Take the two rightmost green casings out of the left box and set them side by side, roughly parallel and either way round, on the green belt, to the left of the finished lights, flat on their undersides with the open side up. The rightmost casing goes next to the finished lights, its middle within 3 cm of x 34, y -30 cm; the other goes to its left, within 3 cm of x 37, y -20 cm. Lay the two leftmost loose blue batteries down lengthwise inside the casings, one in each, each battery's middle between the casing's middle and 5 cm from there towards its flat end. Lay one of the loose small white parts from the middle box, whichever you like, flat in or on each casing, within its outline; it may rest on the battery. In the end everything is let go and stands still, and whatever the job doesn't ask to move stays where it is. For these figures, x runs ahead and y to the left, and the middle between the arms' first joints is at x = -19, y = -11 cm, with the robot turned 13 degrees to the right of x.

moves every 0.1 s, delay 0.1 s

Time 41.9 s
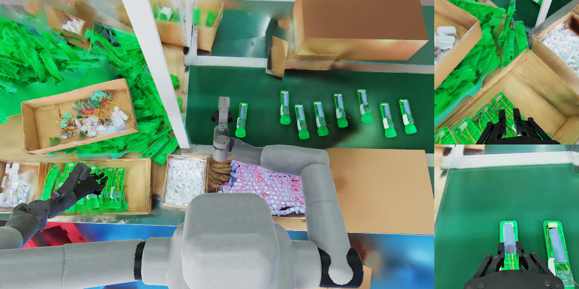C573 R500790380503557582600500497017e562712299 L395764303543569557579500439012e384645235

R501502499
R502501500
hold
hold
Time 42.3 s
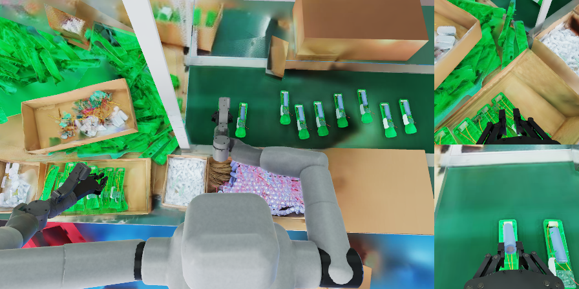C573 R500792380503557582600500496017e562714298 L395764303543569557579500439012e384645235

hold
R501508505500501500507
R501515510
R500517509
R499516507
R499513500
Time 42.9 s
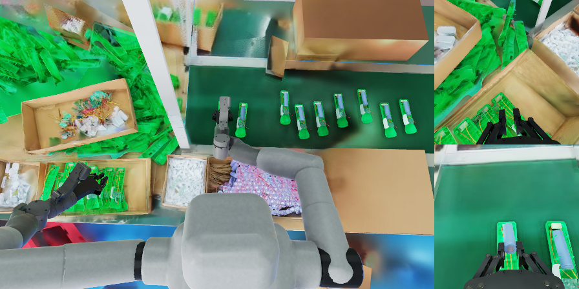C573 R500797384504557582600500495017e559716297 L395764303543569557579500439012e384645235

R500511493e498512492
R500511492e500512492
R500512493
R500509495
